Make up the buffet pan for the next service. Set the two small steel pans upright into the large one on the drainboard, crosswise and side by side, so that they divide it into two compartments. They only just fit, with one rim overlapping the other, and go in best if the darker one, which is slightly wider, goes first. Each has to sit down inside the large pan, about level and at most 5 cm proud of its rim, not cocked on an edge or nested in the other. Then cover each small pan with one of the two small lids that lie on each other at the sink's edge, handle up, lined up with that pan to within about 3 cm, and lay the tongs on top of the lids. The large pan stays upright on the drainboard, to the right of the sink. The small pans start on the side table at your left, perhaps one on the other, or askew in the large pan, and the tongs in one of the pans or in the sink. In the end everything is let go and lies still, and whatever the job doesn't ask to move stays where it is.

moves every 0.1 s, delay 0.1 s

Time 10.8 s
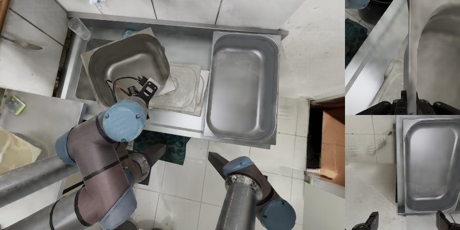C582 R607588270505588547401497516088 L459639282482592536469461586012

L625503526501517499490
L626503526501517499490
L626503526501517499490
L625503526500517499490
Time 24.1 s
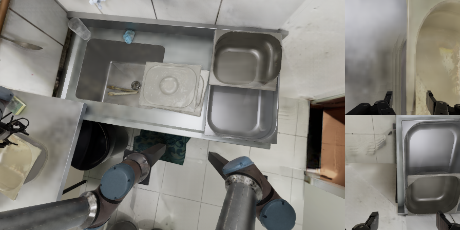C582 R607588270505588547401497516088 L286668239483592464460460417056

hold
L500499501500500500460
L500499501500500500472
L500499501500500500483
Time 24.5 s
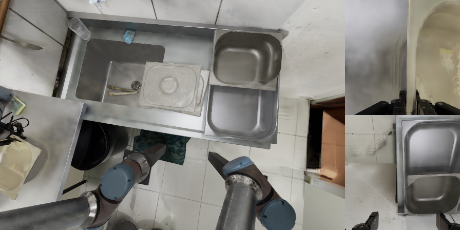C582 R607588270505588547401497516088 L286668239483592463461460417016

L500499501500500500483
L499499500500500500486
L499499500500501501486
L500500500500501501486
hold
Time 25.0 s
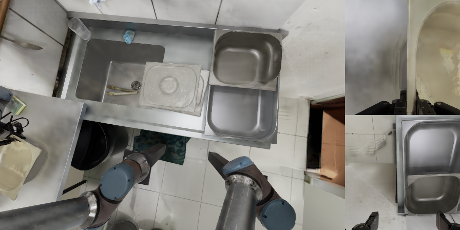C582 R607588270505588547401497516088 L286668239483592463461460417014

hold
hold
hold
hold
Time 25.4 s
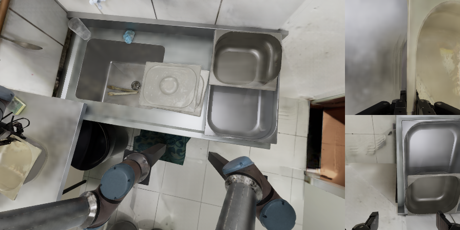C582 R607588270505588547401497516088 L286668239482591464461460418014

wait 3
L500494500
L501488499
L511472498
L520458497
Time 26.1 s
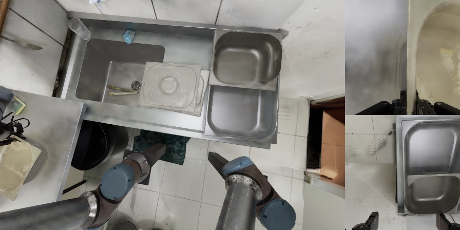C582 R607588270505588547401497516088 L286667239483591463460459418014

L544450499501501500490
L565447500501502500490
L587457507500507500490
L602468514500512500490
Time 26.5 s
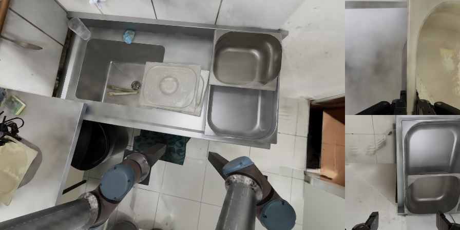C582 R607588270505588547401497516088 L295656239482592464460460418014

L612479520500516500490
L617487524500519500490
L618492528500519500490
L618494532500519500490
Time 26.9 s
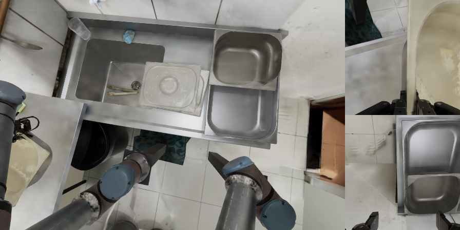C582 R607588270505588547401497516088 L317650243479592466452460422014

L616496538500518500490
L613496543500517500490
L609497551500515500490
L606497557500513500490
